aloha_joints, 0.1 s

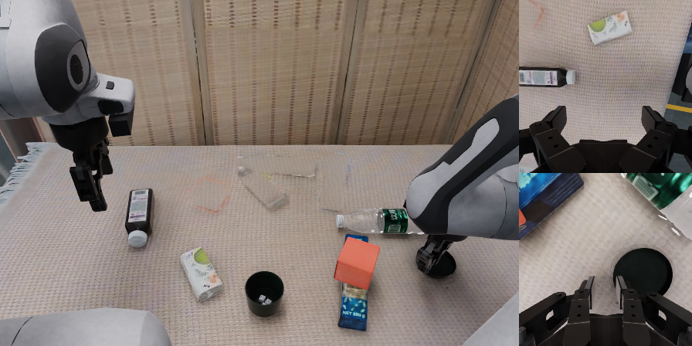R joints 32 -6 -52 -169 -11 164 -92, 313 -331 58, 0 4 -100, 62 -79 -3, 26. L joints 5 -39 2 -157 1 117 43, 327 290 281, 0 0 -100, -99 -14 0, 85. Camera -156 42 725, 75 -3 -66, -4 -100 0
[0.082, -0.685, 0.031, -2.736, 0.021, 2.048, 0.743, 0.99, 0.561, -0.109, -0.906, -2.951, -0.198, 2.862, -1.599, 0.30]

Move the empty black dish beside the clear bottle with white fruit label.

[0.082, -0.685, 0.031, -2.736, 0.021, 2.048, 0.743, 0.99, 0.628, -0.014, -0.918, -2.928, -0.053, 2.914, -1.688, 0.30]
